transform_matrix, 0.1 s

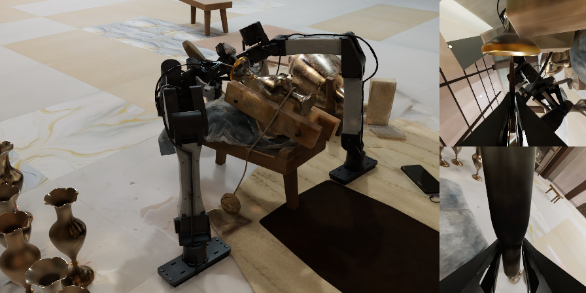R 424 -72 319, 57 70 -43, 80 -35 50, 36. L 292 26 403, -11 -97 23, 24 -25 -94, 9. Camera -745 899 851, 67 -57 -47, -65 -76 0
right matrix: -0.200 0.795 0.572 0.424 0.626 -0.346 0.699 -0.072 0.753 0.498 -0.429 0.319; gripper: 0.036
left matrix: -0.964 0.243 -0.107 0.292 0.045 -0.248 -0.968 0.026 -0.261 -0.938 0.228 0.403; gripper: 0.009

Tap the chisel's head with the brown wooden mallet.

right matrix: -0.104 0.801 0.590 0.394 0.621 -0.411 0.667 -0.116 0.777 0.436 -0.455 0.326; gripper: 0.000
left matrix: -0.965 0.238 -0.111 0.300 0.051 -0.246 -0.968 0.028 -0.258 -0.939 0.226 0.404; gripper: 0.000
